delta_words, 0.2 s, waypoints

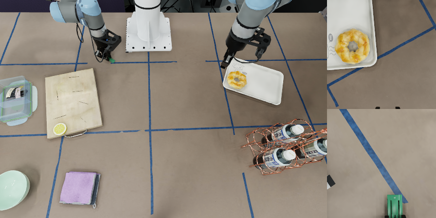R -273 794 663, 0 100 0, -49 0 -87, 20. L 286 605 488, 1 100 0, -45 0 -89, 24. Camera 810, 4 91 41, 100 -4 0

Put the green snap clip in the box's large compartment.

R left 12 up 45 near 7 close 20 L right 0 tipaway 0 open 1
